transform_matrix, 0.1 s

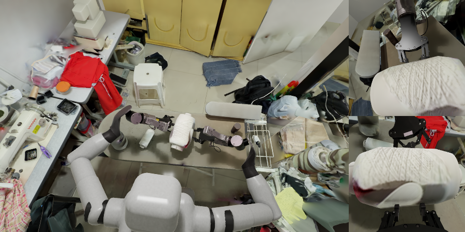R 430 -152 104, 30 83 -47, 95 -25 17, 37. L 472 -22 125, 16 -78 -60, -86 19 -47, 0. Camera 19 -47 1144, 45 2 -89, 7 -100 2
right matrix: -0.023 0.952 0.305 0.430 0.497 -0.254 0.830 -0.152 0.867 0.171 -0.468 0.104; gripper: 0.037
left matrix: -0.485 -0.860 0.160 0.472 -0.593 0.189 -0.783 -0.022 0.643 -0.474 -0.602 0.125; gripper: 0.000

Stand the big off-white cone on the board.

right matrix: -0.177 0.929 0.326 0.434 0.477 -0.209 0.854 -0.111 0.861 0.307 -0.406 0.137; gripper: 0.036
left matrix: -0.490 -0.853 0.178 0.468 -0.604 0.185 -0.776 -0.002 0.629 -0.488 -0.605 0.155
